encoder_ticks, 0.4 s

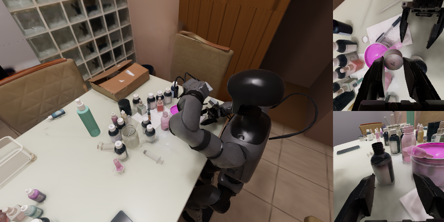R joints 18 -64 16 -38 51 -12 22, 192 -70 63, 52 85 -10, 84 -53 -14, 58. L joints -141 46 -91 -14 -75 48 -41, 233 -48 157, 13 -45 -88, -90 31 -29, 27. Camera 22 442 654, 41 -57 -72, -81 -59 0
2254,1318,2229,1616,2627,1913,2300,58,447,2576,1018,1892,1195,2599,1581,27

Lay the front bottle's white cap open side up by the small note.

2111,1254,2166,1835,2967,1950,2619,58,584,2629,1113,1849,1282,2468,1681,0
